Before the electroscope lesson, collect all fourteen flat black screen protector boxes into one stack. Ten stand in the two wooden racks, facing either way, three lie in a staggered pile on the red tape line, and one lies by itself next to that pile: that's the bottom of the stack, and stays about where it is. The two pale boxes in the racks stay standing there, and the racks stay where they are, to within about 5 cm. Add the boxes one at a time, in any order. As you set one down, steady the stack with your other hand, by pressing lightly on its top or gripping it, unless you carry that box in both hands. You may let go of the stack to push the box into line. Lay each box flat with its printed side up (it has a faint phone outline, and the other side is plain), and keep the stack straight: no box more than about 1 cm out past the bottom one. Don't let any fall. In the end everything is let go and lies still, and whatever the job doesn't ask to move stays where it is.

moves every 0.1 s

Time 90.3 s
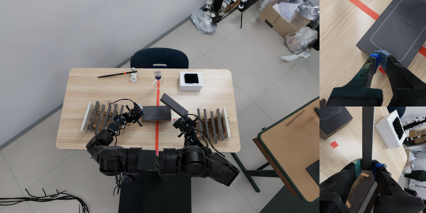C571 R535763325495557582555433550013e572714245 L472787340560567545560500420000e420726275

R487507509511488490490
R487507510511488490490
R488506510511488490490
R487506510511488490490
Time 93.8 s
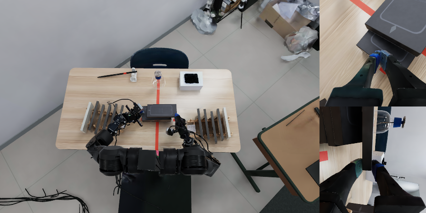C571 R523781335469526591499404527015e558729254 L472787340559567545560500420000e420726275

R499501500500499501518e495503495
R500502500499500500530e494503494
R502504500499501500518
R500507498498500499526
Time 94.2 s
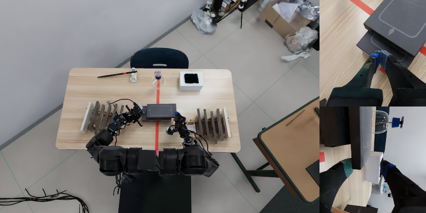C571 R523781336468525591499404527048e556730253 L472787340559567545560500420000e420726275

R500506501499500499518
R499507501499500500517
R500508502499499500508
R511506502
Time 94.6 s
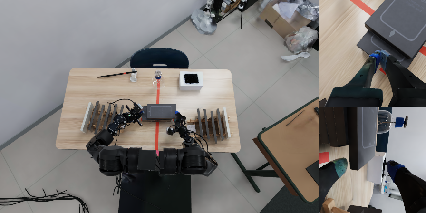C571 R523783336468527591500404528068e555731254 L472787340559567545560500420000e420726275

R522503502e500500497
R526501501e501499494 L501489499
R529501500500503499500 L502478499500499499500
R515495497494501502500 L495472496501496499500
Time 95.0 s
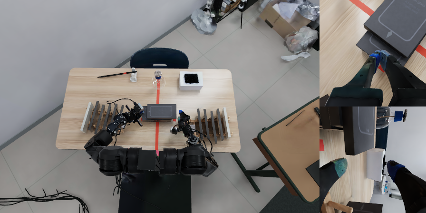C571 R529783337468526591502404529068e556730253 L472784340557568545561501421000e418725274

R510486498489502504500 L487471496502493500500
R503482502487503507500 L489481491502489504500
R500488502485503509500 L495488489503485506500
R500493503484503509460 L504491484502485505540
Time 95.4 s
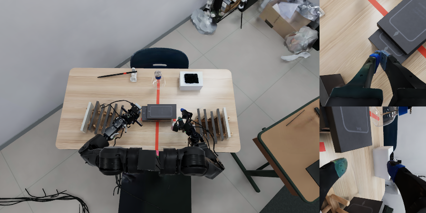C571 R530779337468540586515413547062e561726251 L467778338541570558575510435005e414722268

R502492505485504509460 L507492483502485505540
R502491505485504509460 L507491486503485505533
R502491505485504509464 L510490485503486503513
R503490507485504508476 L509491485502486503500
